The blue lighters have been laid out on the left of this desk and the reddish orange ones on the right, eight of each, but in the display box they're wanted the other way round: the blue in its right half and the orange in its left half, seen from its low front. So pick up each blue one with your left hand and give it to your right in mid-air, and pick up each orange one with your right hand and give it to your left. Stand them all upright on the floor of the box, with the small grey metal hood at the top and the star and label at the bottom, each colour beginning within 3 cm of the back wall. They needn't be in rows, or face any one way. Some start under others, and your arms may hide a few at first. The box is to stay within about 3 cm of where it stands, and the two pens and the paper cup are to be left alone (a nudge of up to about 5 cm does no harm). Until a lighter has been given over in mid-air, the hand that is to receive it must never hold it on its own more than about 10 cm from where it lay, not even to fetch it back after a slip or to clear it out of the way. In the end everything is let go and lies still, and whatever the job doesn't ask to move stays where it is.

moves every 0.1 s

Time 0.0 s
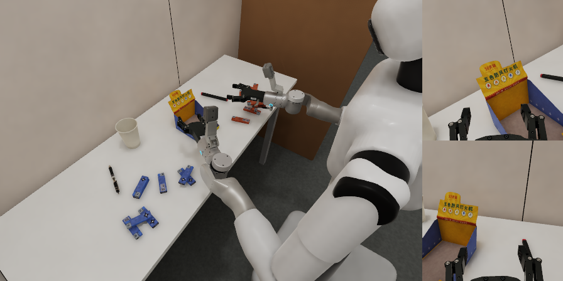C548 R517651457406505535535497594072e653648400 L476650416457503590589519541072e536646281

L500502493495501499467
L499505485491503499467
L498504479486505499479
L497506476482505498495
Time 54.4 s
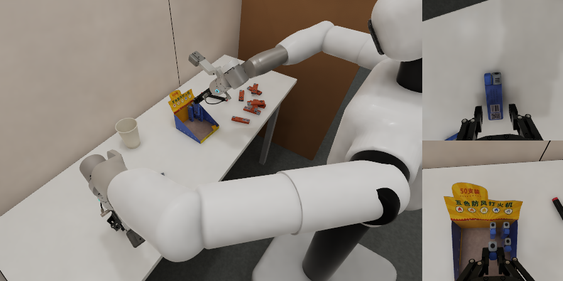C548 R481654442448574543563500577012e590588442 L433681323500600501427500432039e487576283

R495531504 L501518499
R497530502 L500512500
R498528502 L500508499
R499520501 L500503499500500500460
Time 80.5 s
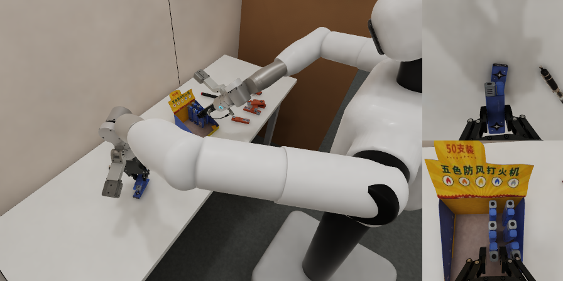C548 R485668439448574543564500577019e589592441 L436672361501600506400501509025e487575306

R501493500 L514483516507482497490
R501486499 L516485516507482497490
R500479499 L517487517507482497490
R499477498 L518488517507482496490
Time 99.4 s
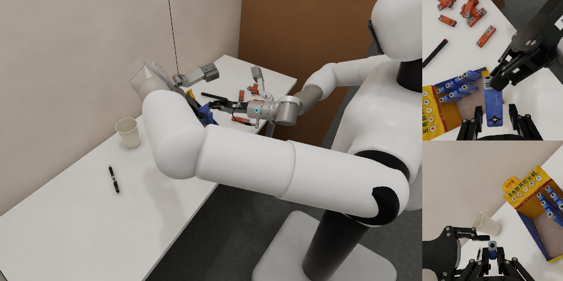C548 R496632411412524541543578546012e610622439 L489637408542579545544527414039e489566306

R506500503 L495489495500499500500
R506502505501499499490e511504502 L493489495500493498491
R504504506501498497490e511503502 L494490494501489497491
R502505508502498494490 L493492493502485496494e499492475
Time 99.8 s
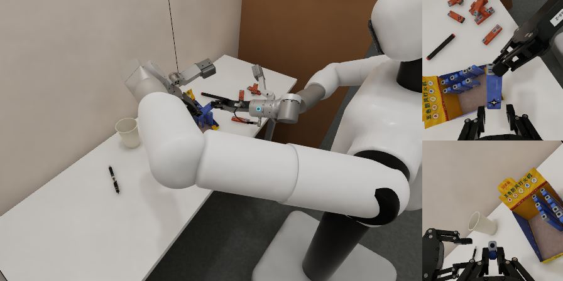C548 R498634414412527540545575548012e613622441 L486633406539577551554526420031e488564301

R500503508504498492490 L493493492502482494500e500494472
R499502509505497489490 L492496489501482494500
R499502509506497488490 L492497490501482494500
R499500509507497488490 L492498490501481494500
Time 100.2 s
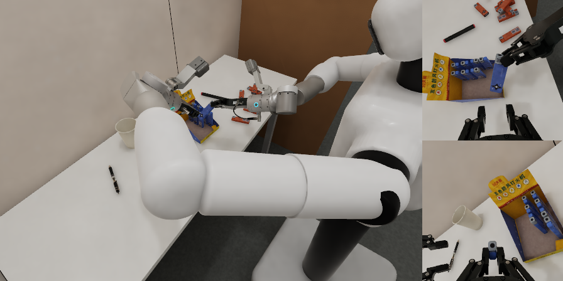C548 R498637417416539538555563555012e613617444 L482631403529573562576522439031e489563289

R499502508506496487490 L493499490501481494500
R498501510506496487490 L493500490501482494500
R498501511507497487490 L493500490501482494500
R498501510507497487490 L493500490502481495500
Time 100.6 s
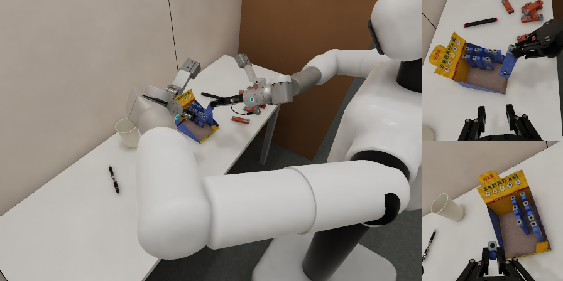C548 R498639420424552538563545564012e610611446 L478632399516570570592515463031e490565278

R497501508506496488490 L493499491502482495500
R497501508506496488490 L494500491502482494500
R498502509506497487490 L493500492502482494500e505514479
R498502508507497487490 L494502491501482494500e505515481
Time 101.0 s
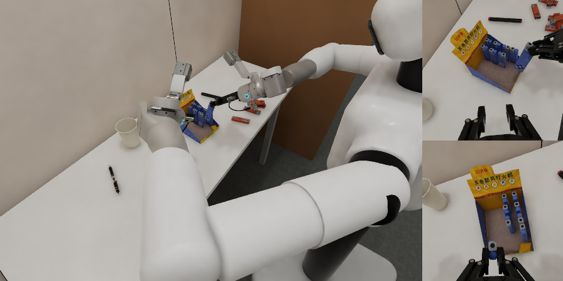C548 R498641423433563539566527570012e605605447 L474632396502567574599508490031e492569270

R497502508507496487490e484474502 L494501491501481494500
R498503507506496487490e484466503 L494501491502482494500
R498503509507497488490 L495501491502484494500
R498502506505498493490 L497502494501490496500
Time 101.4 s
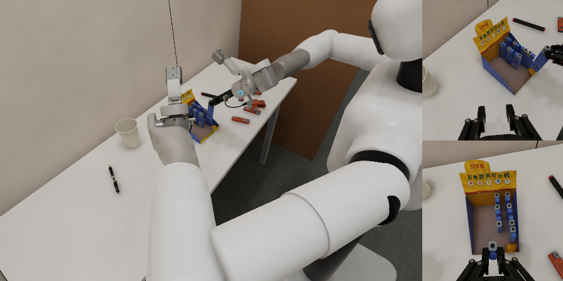C548 R497642426442571541566510575012e600595447 L471632393489566574599500515031e493572265

R499503505503498495490 L498501496500492498500
R501506504503498494490e493478500 L496501495500490497500
R500506505503498494490e491474500 L496501494501490496500
R499501505503499497490 L498500496501494498500
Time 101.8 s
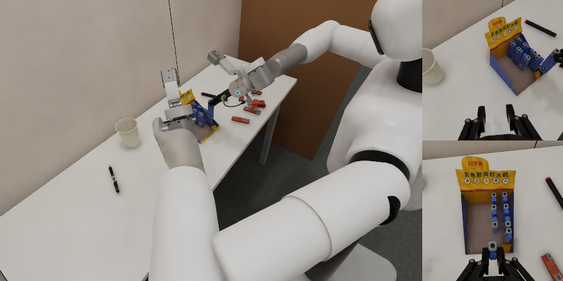C548 R497643428447573542565504576012e597588447 L470633391482566572596496528031e494573263

R500503505502499497490 L498500497501496499500
R501506504502499497490 L496500496501495499500
R500505503e496485499 L497500497500496499500
R500503500e497485499
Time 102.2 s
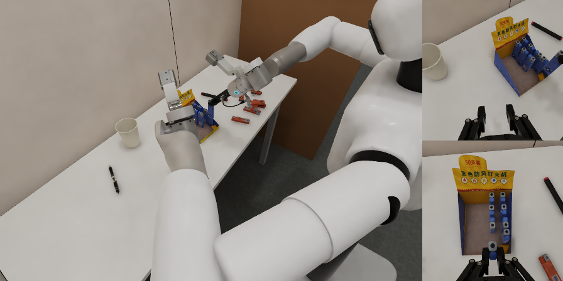C548 R497645429448574542564501577012e596586447 L468633389478566572594494533031e494573262

hold
R501502501
R502503500
R501502500
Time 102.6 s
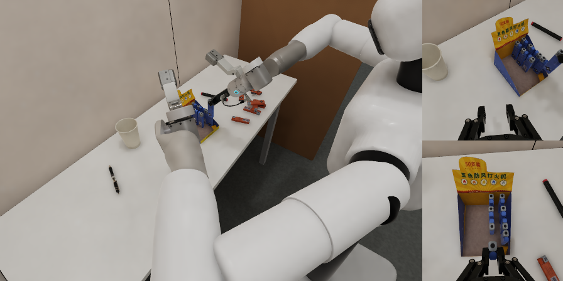C548 R497644429448574543564500577012e596584447 L468633390478566572594494533031e494573262

R501502500
hold
hold
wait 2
R496507502 L503500502
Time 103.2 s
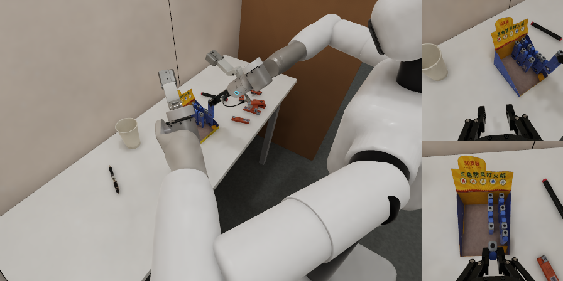C548 R497645429448574543564500577012e596585447 L469633390478566572594494533031e494573262

R493513505 L507500504501500499500
R492522509 L509500505502499499500
R491527510 L508500505503498499500
R493532508e494508495 L510500505504497498500
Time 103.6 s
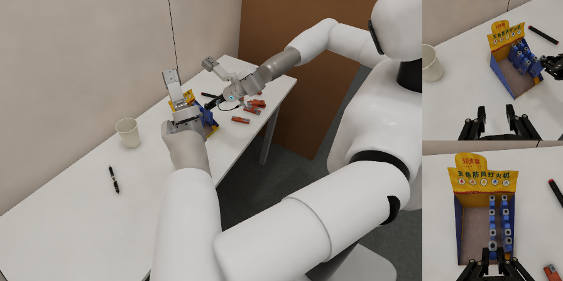C548 R493653432448574543564501577012e594588445 L472633392478564573593492535031e494574263

R496533505e494508495 L509500505504496497500
R498531504 L509500505504496496500
R500529503 L508500505504496497500
R500521502 L509500505505496497500
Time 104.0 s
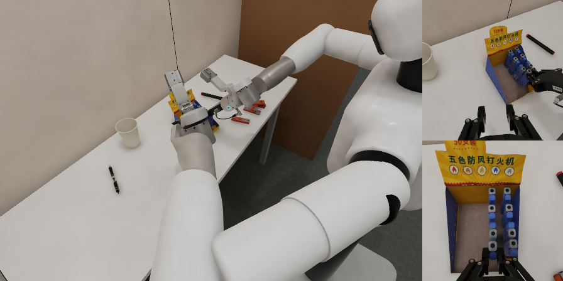C548 R492664433448574543564500577012e593591443 L475632394476561576590485541031e494575263

R501515501 L510500505505496497500
R500509500 L509500505504496497500
R501507500 L509500505504496497500
R500504500 L509500505505496497500
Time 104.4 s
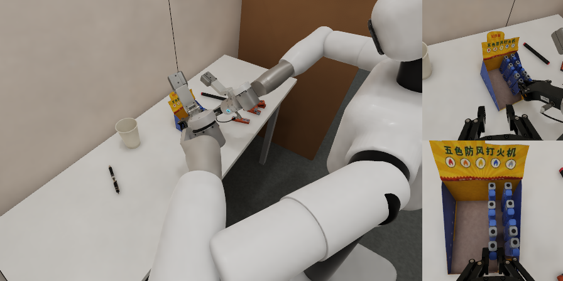C548 R492668433448574543564500577012e592593443 L478632396474557578587478545031e493576264

R500503501e497495499 L510501505505496497500
Re497494499 L510501505504496497500
L510500505504496496500
R501501501500500499514 L509500505505496496500
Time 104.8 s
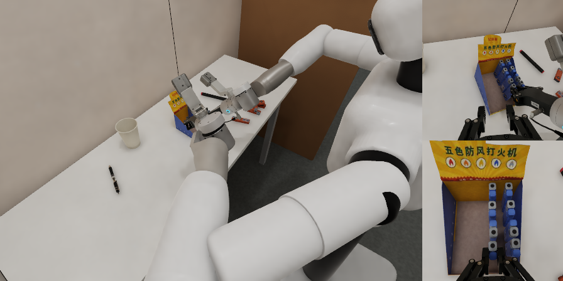C548 R491668433448574543564500577012e591591443 L482632398471553580582471549031e492577266

R501501501500500499507 L509500505505496497500
R501501501500500499505 L509501505504496497500
L510500505504496497500
R501491499 L509500505504496497500
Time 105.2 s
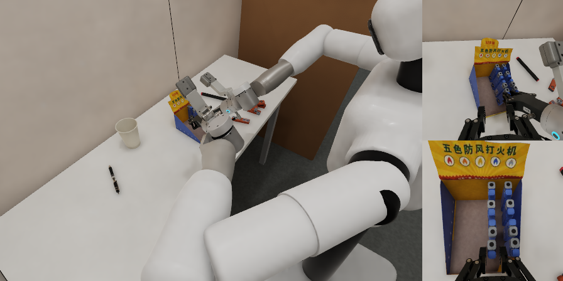C548 R492668434449575543564500577019e592591443 L485632400468549581578465552031e491579268

R501482498 L510501505505496497500
R504473501500500501521 L509501505505496497500e498510507
R508467503499500501521 L510501505504496496500
R517474510498498499513 L509500505504496496500
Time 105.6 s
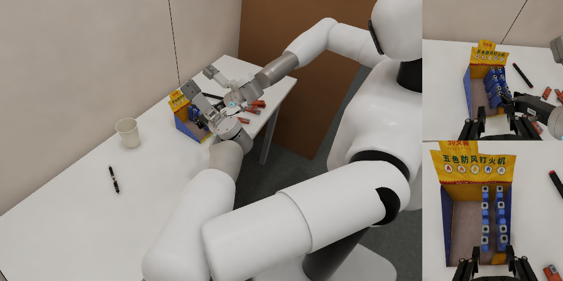C548 R496660435450575542563499577038e595586446 L489632402465545582573457554031e490582272

R522482514498497498500 L509500505505496497500
R527491518497497496500 L509500505505496497500
R527495517496496495500 L510501505504496497500
R527497519496496494500 L510500505504496497500
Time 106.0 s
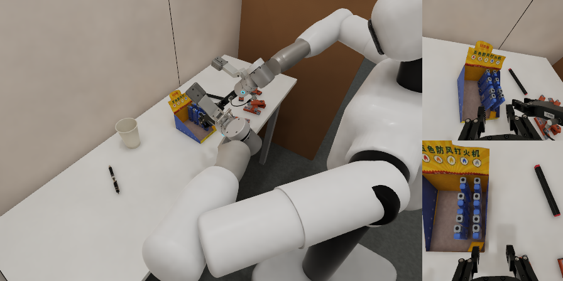C548 R507658442454581536559498581039e607582452 L492632404461541583567451556031e489585276

R527498519496496493500 L510500505505496497500
R528500519496496493500e531502509 L509500505505496497500
R529501520496496493500e531505508 L510501505504496497500
R527499518495496493500 L509500506504496497500
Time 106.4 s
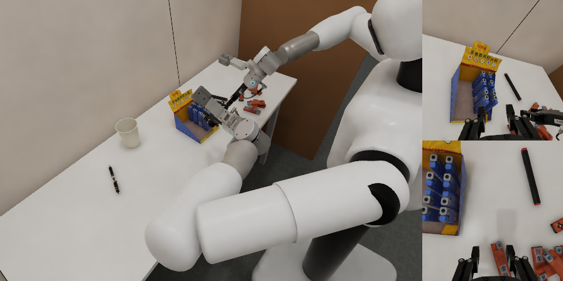C548 R520659449462588529553496584039e620581456 L495631406458537583561444556031e488588282

R526498518495496493500 L510500506505497496500
R525497520495496494500 L509500505505496497500
R527498521496497494500e525502503 L508501504504495497500
R529500521496497493500e523504502 L509502505504496497500e501514514
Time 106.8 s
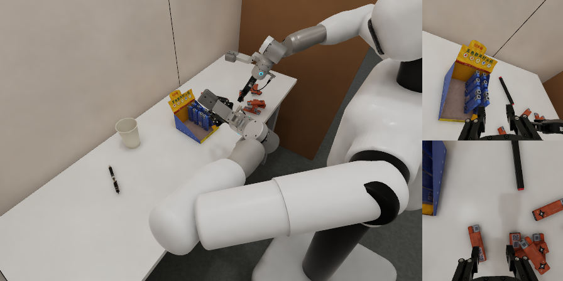C548 R532660457471593520547496588039e629580457 L499631408454533582555438556031e488591288

R527499519495496493500 L508501505505496497500e502514513
R526498520495496493500 L508501505505496496500
R526497521496496494500 L508501506504496497500
R526499521496497494500 L507500505504495497500
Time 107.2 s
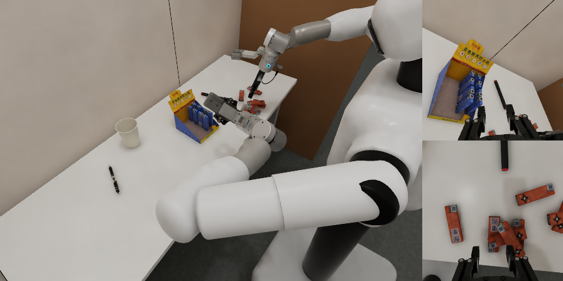C548 R544661464480597512541497591039e636580457 L502631410450530582549432555031e488596294

R525500519496497494500 L508501505504496497500
R514499513498498496500 L505501503503498498500e505516504
R511499510498498496500 L505501503503498498500e506520503
R512500509497497495500 L504502503503496497500
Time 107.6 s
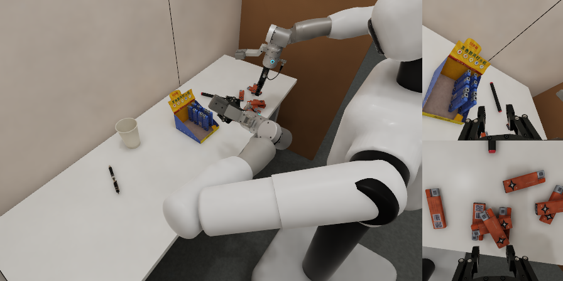C548 R552662469488599507537498593039e638579457 L505631411448528581544428553031e490602298

R509500509498498496500e497488500 L505502503502497498500
R506501506498498496500e493484500 L505500503503497498500
R508502507498497495500 L505500503503497498500e509522503
R507502507498497496500 L505502503502498498500e511526499
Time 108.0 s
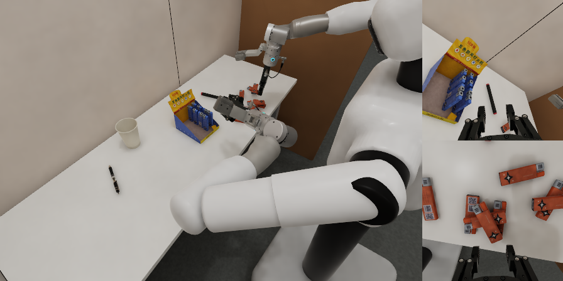C548 R555663471494600503533499594039e635575457 L507631413446526580540424552031e492607301

R505503505498498496500 L504503502502497498500
R503505502499498496500 L505501503502498498500
R501505502499498497500 L505501504502498498500e510519501
R500505501499499498500 L504501503e513524498
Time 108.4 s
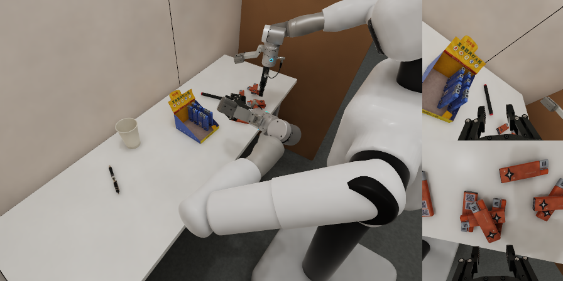C548 R556665472498600500530500595039e631570457 L509630414444524579538422550031e496614302

R501505501499499498500 L505503503
R501504500e490487497 L503501502
Re492488498 Le506510497
R500498503 Le505509496
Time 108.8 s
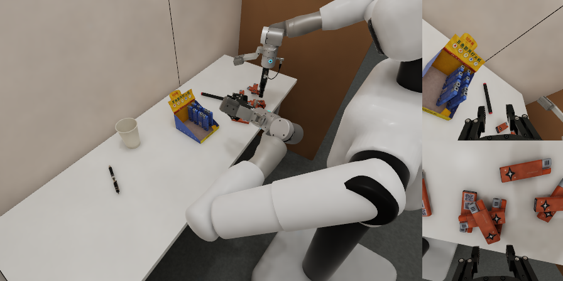C548 R556667472500600499530501596039e628568456 L511631415444525579537422551031e498618302

L499502499
hold
hold
hold
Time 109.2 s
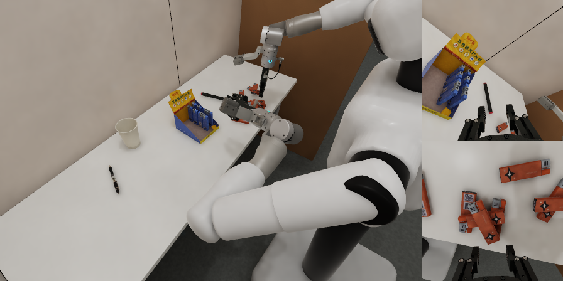C548 R556666472500600500530501596039e628568456 L511631415444525579536422551031e499619301

R497503499500493500500
R495507498500486500500
R492513494499484500500
R491516494500483500500e483496497
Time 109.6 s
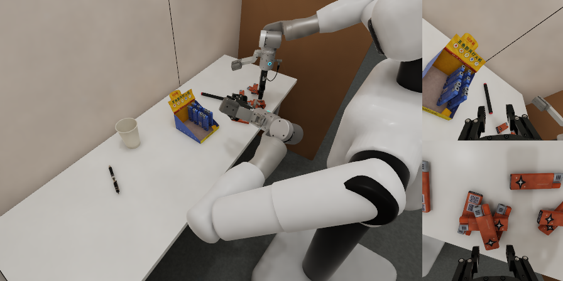C548 R554670472500600500510500599039e625569456 L510631414444525579537422551031e499619301

R492516495500483500500e482493496
R497515499500484499500
R498515500500491500500
R501516500
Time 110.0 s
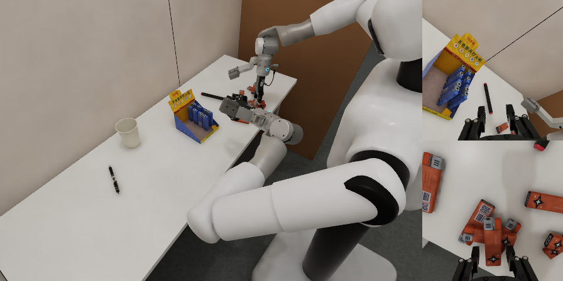C548 R552676471499600500493500600039e620568455 L510631414444525579537422551031e499619301

R502514500
R501510500
R501505500500500500461
R501503500500500500461
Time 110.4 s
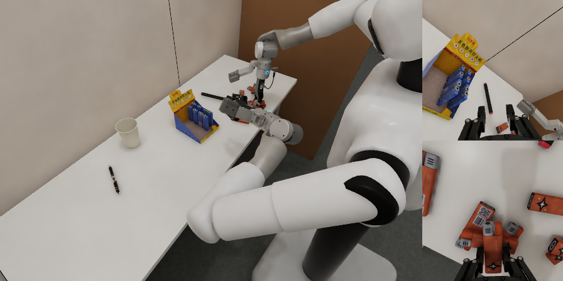C548 R552679471500600500493500600025e619570455 L510631414444525579537422551031e499619301

R501501499500500500474
R501501499500500499476e502505501
R501501499500500499476e502505501
R499502498499500500476
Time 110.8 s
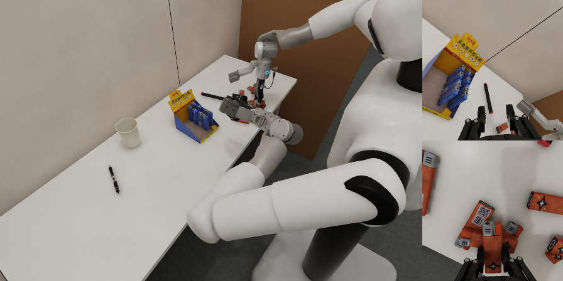C548 R553679471500600500493500600024e620570455 L510631414444525579537422551031e499619301

R499493499
R500484499
R496473497500497502490
R492469495500494504490
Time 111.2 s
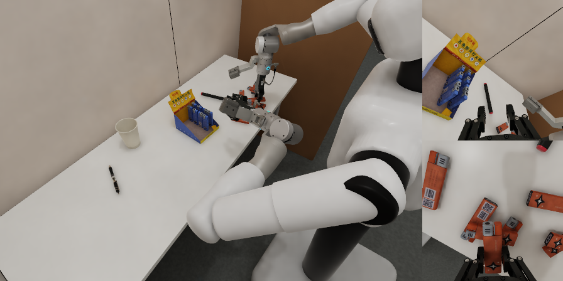C548 R552672470499600499490501599024e621567455 L510631414444525579537422551031e499619301

R485472489499488507490
R481477485498484509490
R479482481498483509490
R478485480498483509490e507503502
